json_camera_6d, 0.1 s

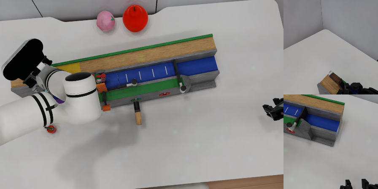R 346 28 778, -18 -6 98, 85 -50 13, 28. L -300 -70 803, -58 -21 79, 57 -80 21, 17. Camera 932, 0 -25 -97
{"right": {"position": [0.346, 0.028, 0.778], "rotation": [-0.487, -0.862, -0.139, 0.854, -0.503, 0.129], "gripper": 0.028}, "left": {"position": [-0.300, -0.070, 0.803], "rotation": [-0.587, -0.566, -0.579, 0.565, -0.798, 0.208], "gripper": 0.017}}

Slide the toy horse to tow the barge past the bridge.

{"right": {"position": [0.346, 0.028, 0.778], "rotation": [-0.488, -0.861, -0.140, 0.854, -0.505, 0.128], "gripper": 0.028}, "left": {"position": [-0.322, -0.067, 0.801], "rotation": [-0.585, -0.561, -0.585, 0.560, -0.802, 0.209], "gripper": 0.000}}
